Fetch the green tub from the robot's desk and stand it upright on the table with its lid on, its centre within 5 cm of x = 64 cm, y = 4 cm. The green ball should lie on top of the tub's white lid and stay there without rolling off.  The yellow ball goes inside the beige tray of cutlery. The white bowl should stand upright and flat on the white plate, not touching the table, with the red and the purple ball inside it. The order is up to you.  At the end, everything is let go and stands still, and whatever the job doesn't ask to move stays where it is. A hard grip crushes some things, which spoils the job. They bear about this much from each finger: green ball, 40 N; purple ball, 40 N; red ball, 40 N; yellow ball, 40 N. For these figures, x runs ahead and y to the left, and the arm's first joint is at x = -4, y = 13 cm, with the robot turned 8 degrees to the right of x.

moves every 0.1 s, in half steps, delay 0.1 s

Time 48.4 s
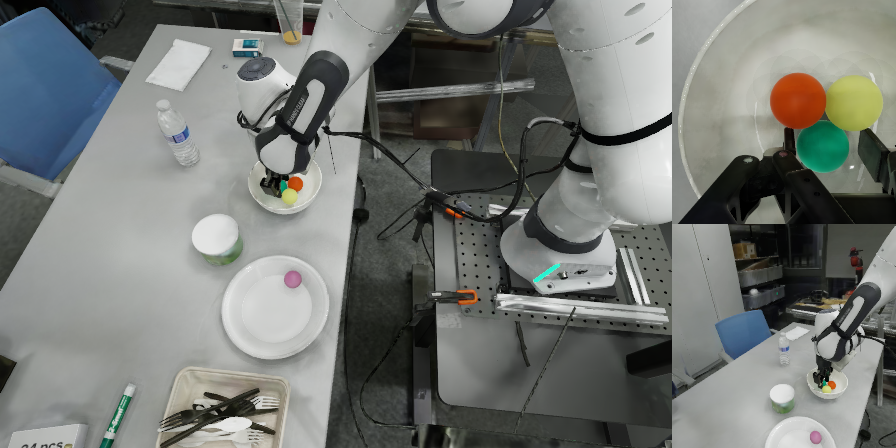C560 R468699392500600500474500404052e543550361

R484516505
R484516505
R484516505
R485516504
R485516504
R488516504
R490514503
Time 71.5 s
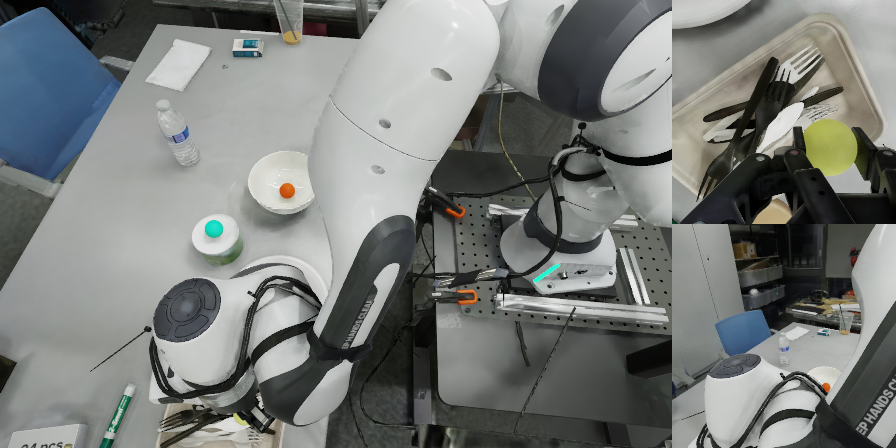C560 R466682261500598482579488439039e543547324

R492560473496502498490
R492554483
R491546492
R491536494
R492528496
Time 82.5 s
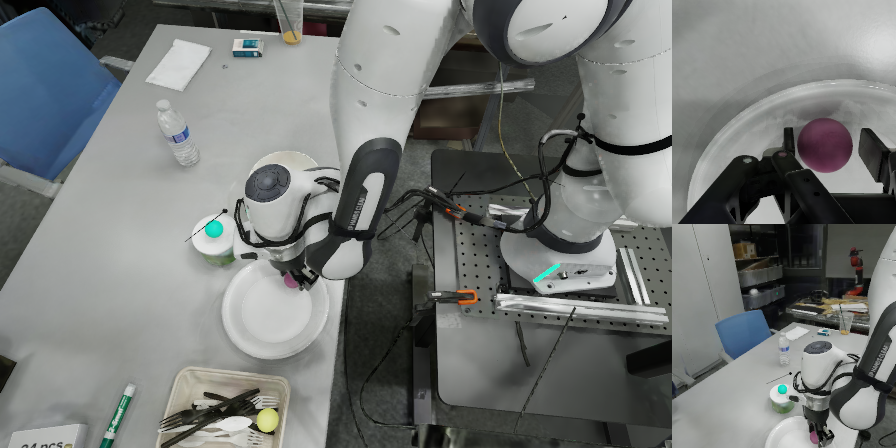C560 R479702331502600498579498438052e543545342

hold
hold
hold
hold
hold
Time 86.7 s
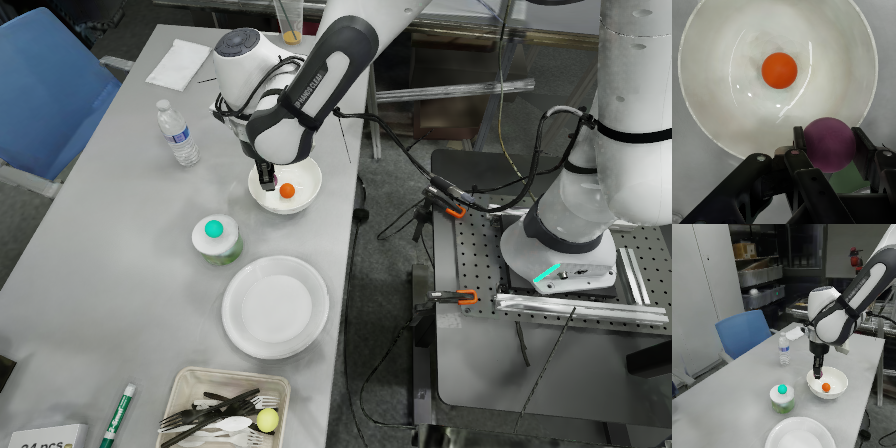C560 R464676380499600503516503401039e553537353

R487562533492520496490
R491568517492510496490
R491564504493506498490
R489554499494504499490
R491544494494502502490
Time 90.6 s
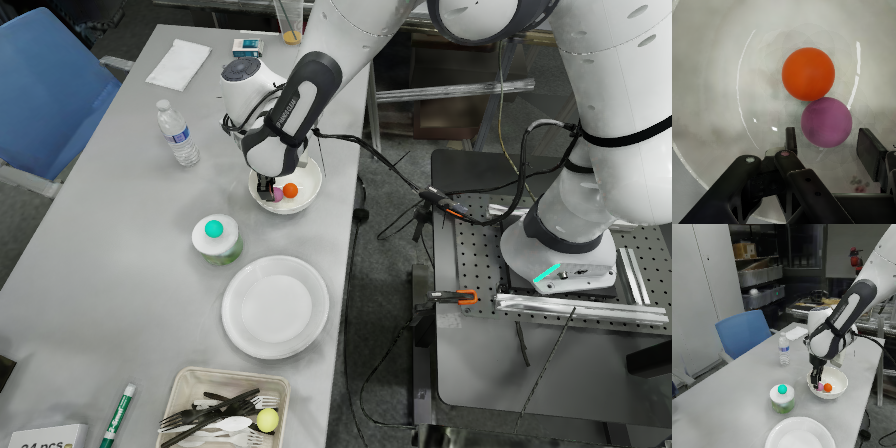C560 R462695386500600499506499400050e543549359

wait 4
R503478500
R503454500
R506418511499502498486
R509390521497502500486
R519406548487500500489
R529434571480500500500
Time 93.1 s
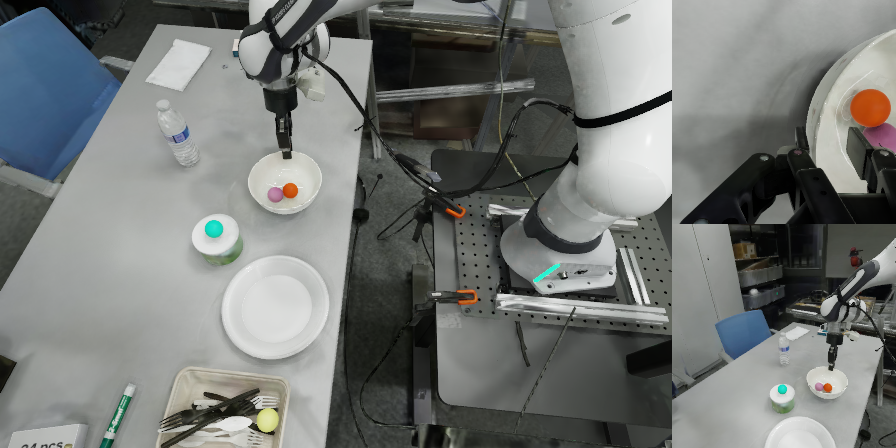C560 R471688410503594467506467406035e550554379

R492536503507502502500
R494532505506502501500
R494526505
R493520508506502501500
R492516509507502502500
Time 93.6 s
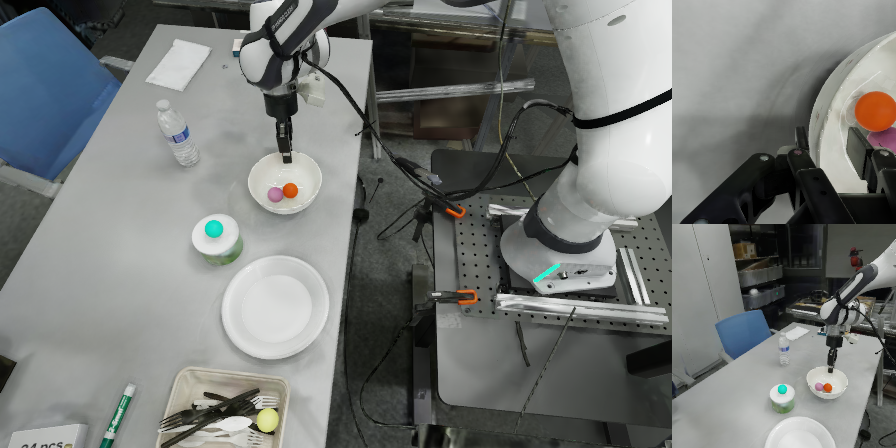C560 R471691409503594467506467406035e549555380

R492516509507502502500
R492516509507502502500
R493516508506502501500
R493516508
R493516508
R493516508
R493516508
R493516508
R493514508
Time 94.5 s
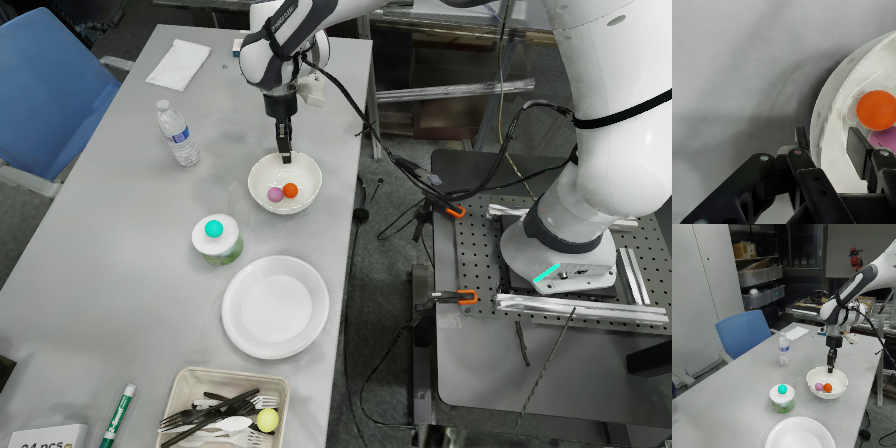C560 R471691409502595468506468405035e549555380

R496510508
R499506508
R500502507
R500500507
R502500506
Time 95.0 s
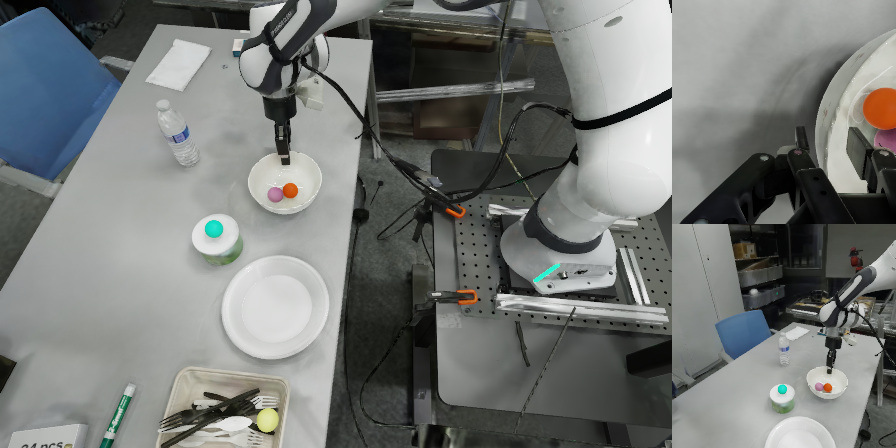C560 R470693409502595469506469405035e548556380

R504500505
R504502505
R502502503
R502502503
R502500503
R502500503
R502500503
R502500503
R502500503
R502500503502502499464
R502500503502502499464
R501500502500502500468
R501500502500502500478
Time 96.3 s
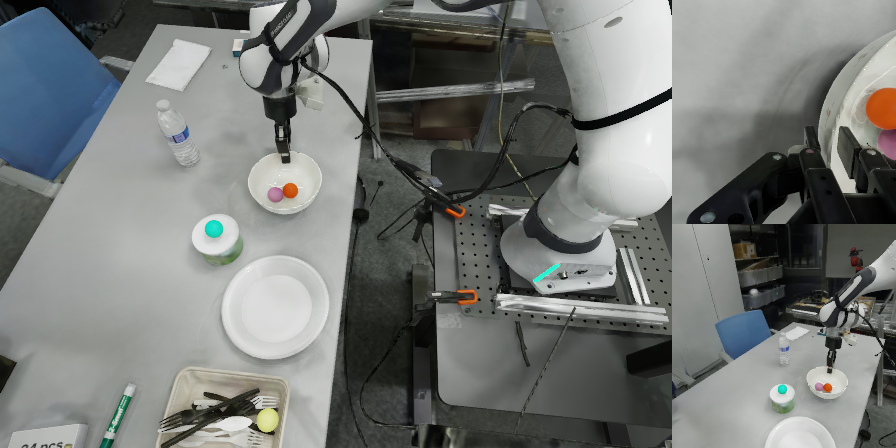C560 R470693410502595469505469405017e548556380

R503500500500500500489
R503500500500500500495
R503500500500500500495
R502500499500500500495
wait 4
R502476499
R502452499
R502412493
R506378485
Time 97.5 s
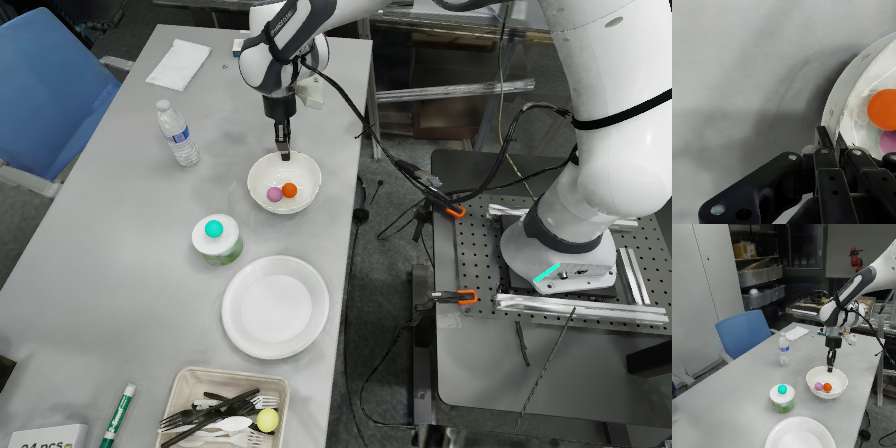C560 R469691411501595470506470405005e549554378

R513378455
R524394426
R532420410
R537448394
R538466388
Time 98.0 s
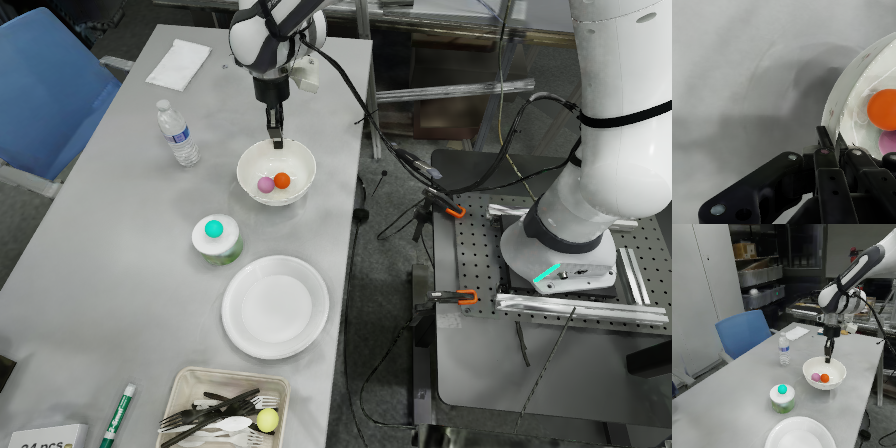C560 R468675402501596471506471405005e553545373

R533476389
R530480391
R526480392
R524480393
R521480393
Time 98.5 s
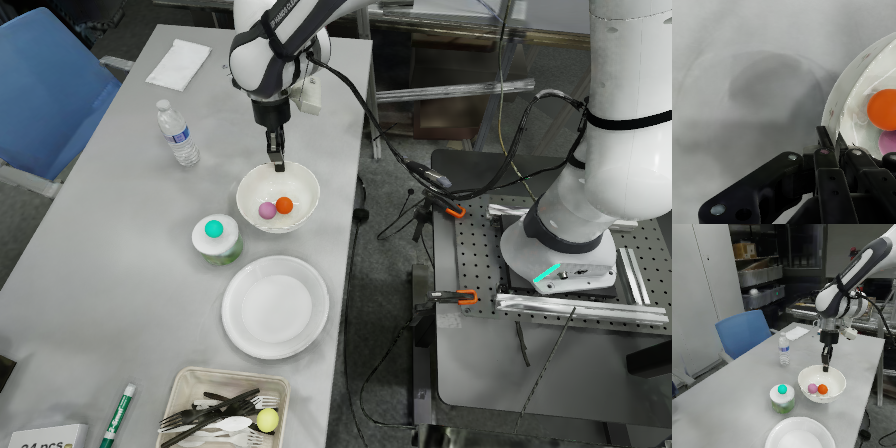C560 R470675385503595470506470405005e555539366

R520480394
R517480397
R514482396
R512484397
R509486400
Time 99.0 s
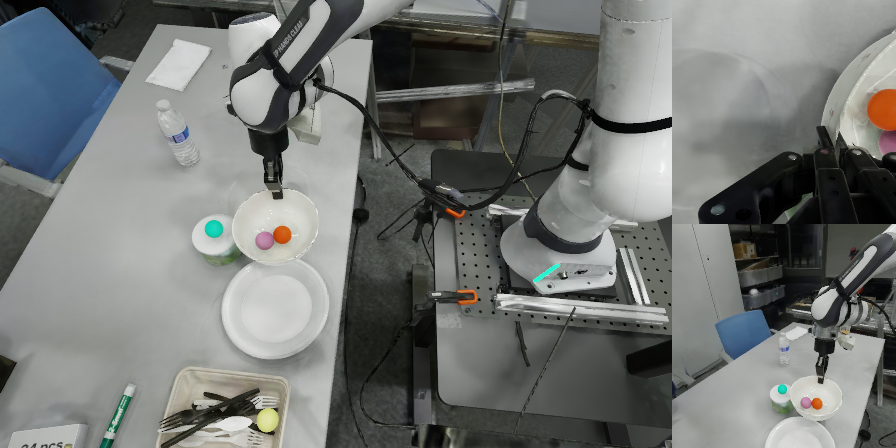C560 R470675366503595470506470405005e556536360

R506488400
R505490401
R503490402
R503502405
R502514408
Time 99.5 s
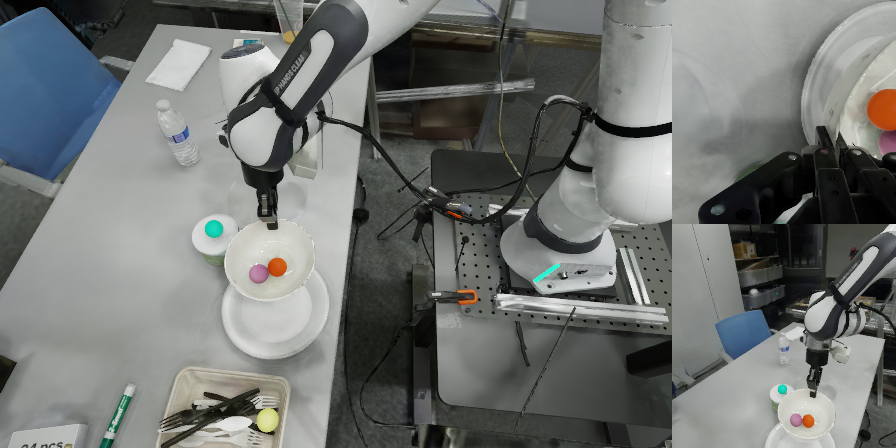C560 R469676348503595470506470405005e555535354

R504516429
R505534454
R505544476
R504550489
R502540493
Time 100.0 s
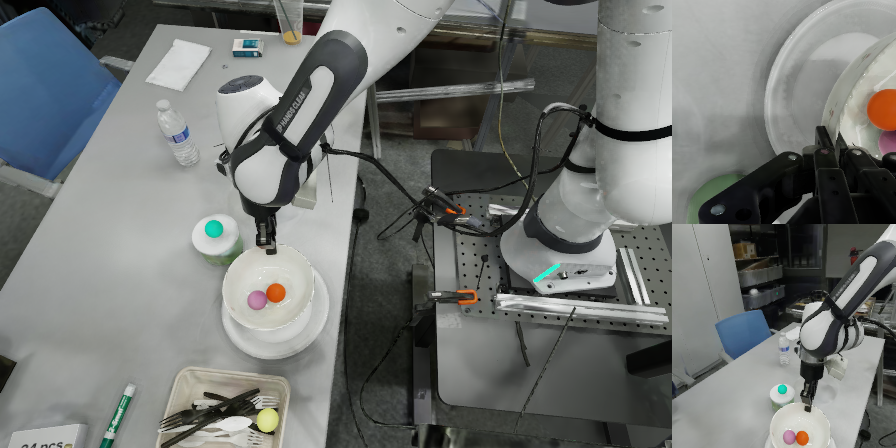C560 R469682338502596471506471405005e552537351

R501532492
R496524491
R493518490
R493516490
R491508489
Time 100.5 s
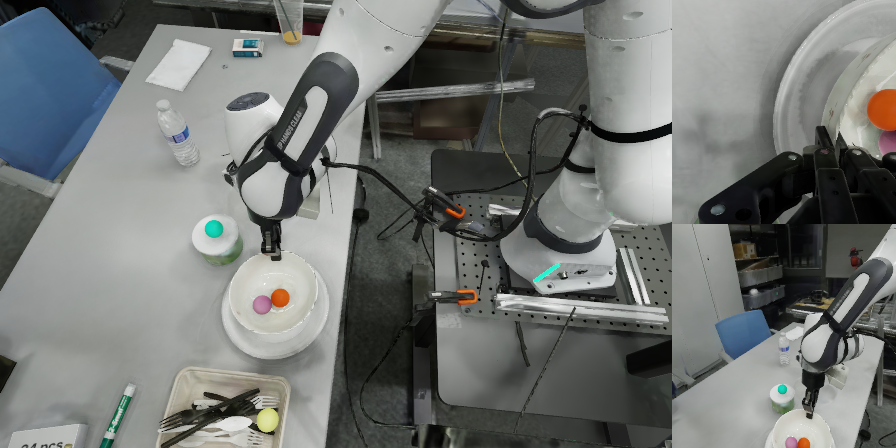C560 R470689338503596471504471404005e548541352

R491508489
R491508489
R491510489
R491510489
R491506489
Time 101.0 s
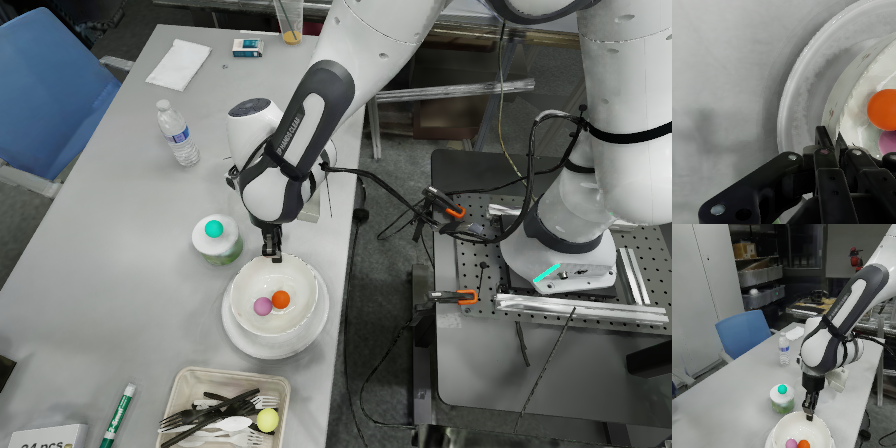C560 R470692338503596471504471404005e547542353

R491500489
R491500489
R493500490
R493500490
R493500490
R493500490
R493500490
R494500489
R495500494
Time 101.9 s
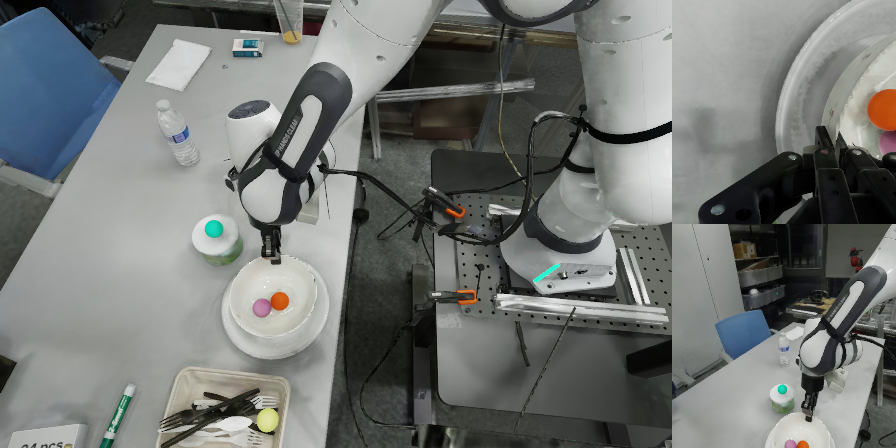C560 R470692337502596471505470405005e546543353

R498498497
hold
hold
hold
R501498502500500500527
R501498502500500500527
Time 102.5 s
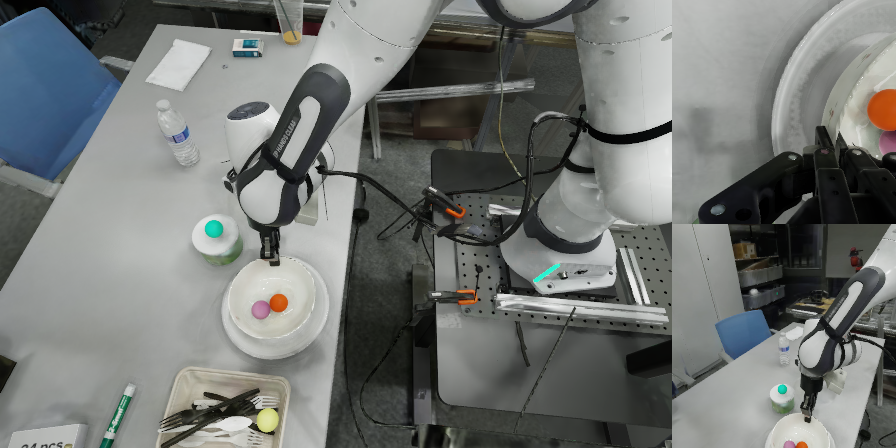C560 R469692337502595470505470405006e546543353

R501498502500500500525
R503498500500500500515
R503498500500500500505
hold
hold
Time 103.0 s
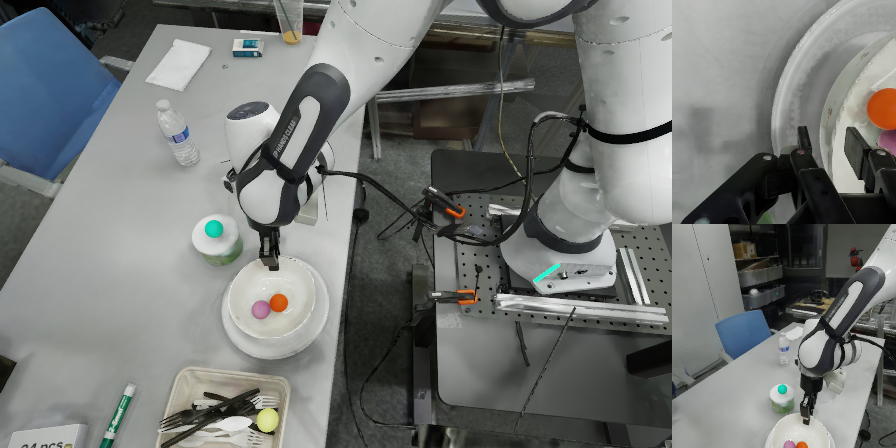C560 R469692337502595470505470405032e546543353

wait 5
R502478506
R503458513
R503426520
R505400524
R512376519500498497540
R518366514499498496540
R523382507501500494540
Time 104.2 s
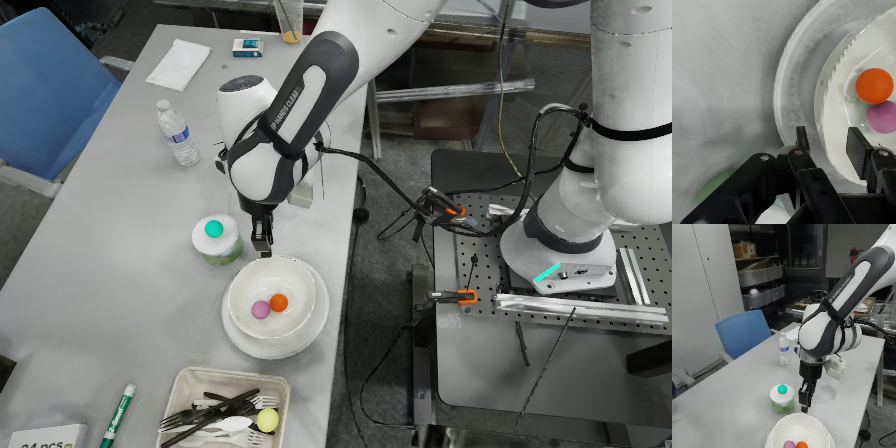C560 R466680340500595469506469405040e552538352

R527402502501500494540
R528440501502502493533
R528470501502504493523
R526490501502504493514
R524498502502504493500
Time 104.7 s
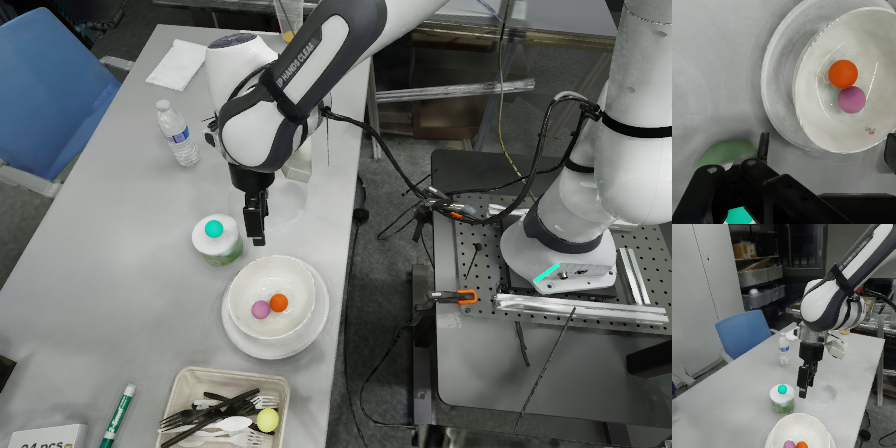C560 R466666340499595469507469405086e560531350

R520498503502504493500
R517494502502504493500
R515494503501504494500
R515494503501504494500
R515494503501504494500
R514494502501504494500
R514494502501504494500
R514494502502502496500
R514494502
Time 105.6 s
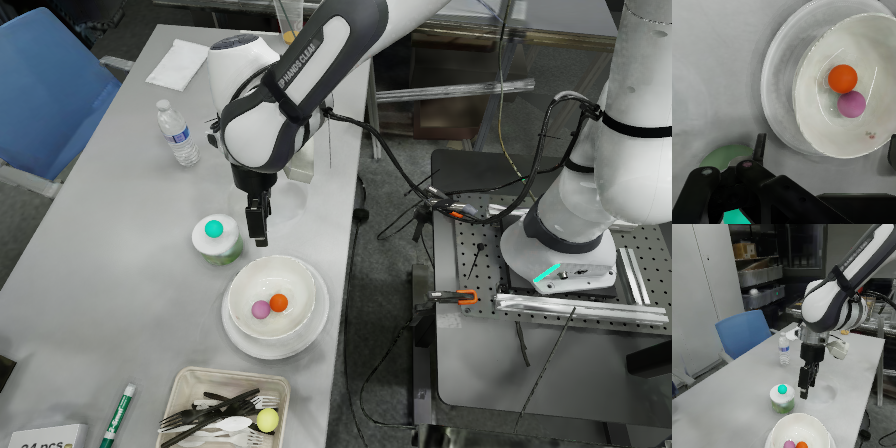C560 R468666340500595469507469405088e560531350

R514494502
R512492503
R511492501
R510492503
R510494503
R510496503
R510496503
R507496502
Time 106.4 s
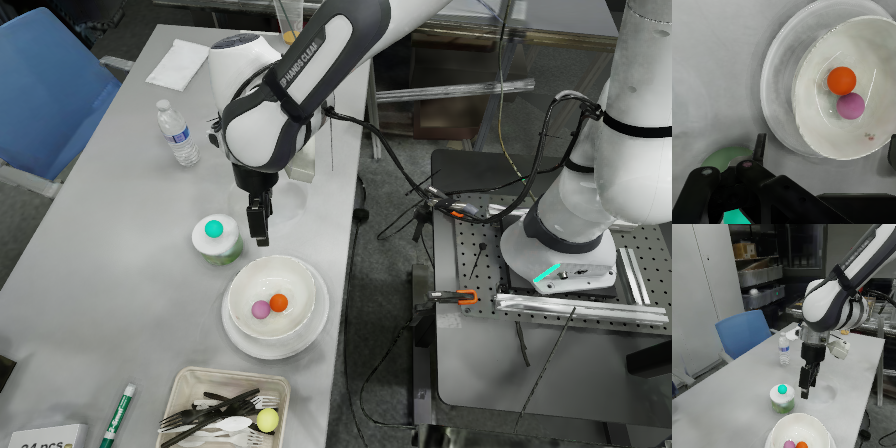C560 R468666340501595469506469405088e561530350

R504496502
hold
hold
hold
hold
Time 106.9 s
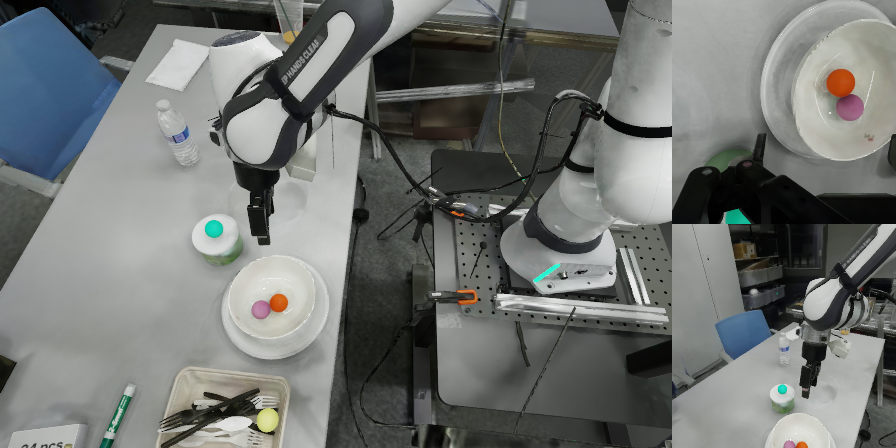C560 R469665341501595469505469405088e561530350

hold
hold
hold
hold
hold
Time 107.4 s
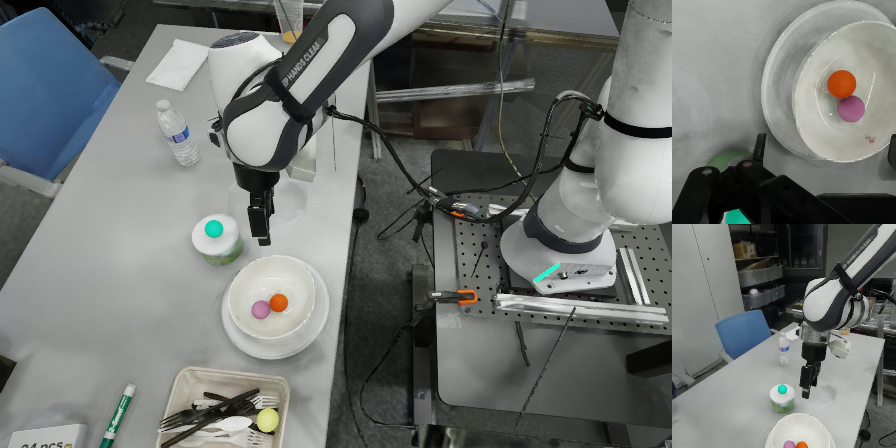C560 R469665341502595470505470405088e561530350

hold
hold
hold
hold
hold
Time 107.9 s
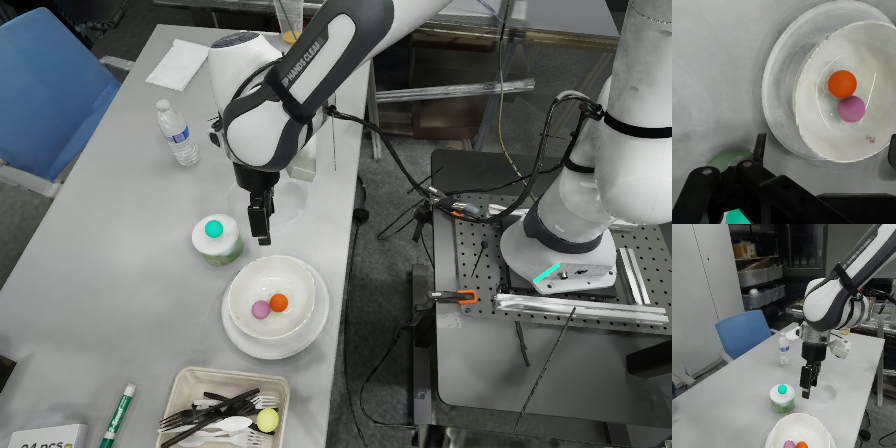C560 R469665341502595470505470405088e561530350

hold
hold
hold
hold
hold
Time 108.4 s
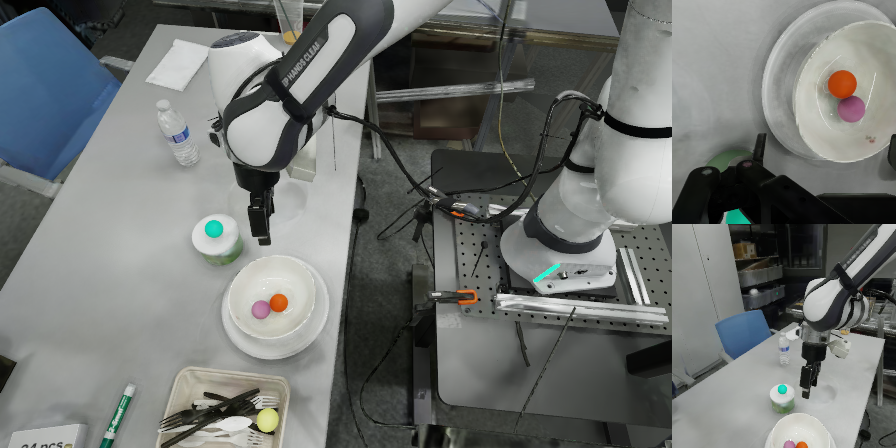C560 R469665341502595470505470405088e561530350

done
